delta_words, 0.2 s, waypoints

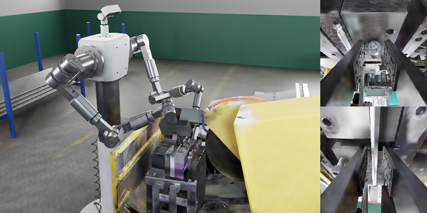R 115 851 1723, 25 89 38, -93 11 36, 17. L 178 850 1793, -22 76 -61, 94 -1 -34, 22. Camera 868, 0 34 94, 100 0 0

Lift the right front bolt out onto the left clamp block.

R left 1 down 1 open 6 L left 1 down 1 tipaway 1 open 5
